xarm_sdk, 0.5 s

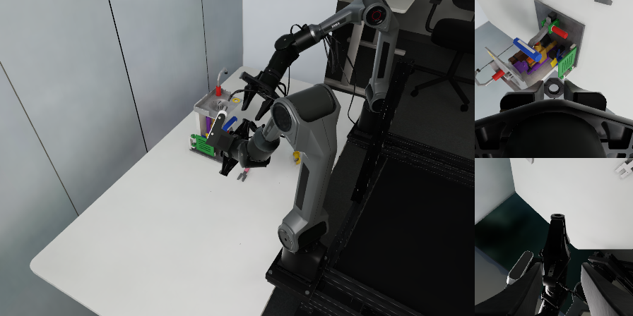R 285 14 243, 4 86 -51, -71 -33 -62, 44. L 316 100 168, 66 -53 -54, 4 74 -68, 25. Camera -106 758 851, 37 -63 -69, -86 -51 0
right.set_servo_cartesian([285.4, 13.6, 243.1, -129.5, 36.7, -28.9])
right.set_gripper_position(373)
left.set_servo_cartesian([316.3, 99.8, 168.3, -128.5, 30.4, -150.6])
left.set_gripper_position(214)

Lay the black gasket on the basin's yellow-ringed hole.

right.set_gripper_position(377)
left.set_servo_cartesian([273.7, 61.1, 228.6, -109.8, 38.7, -154.0])
left.set_gripper_position(0)
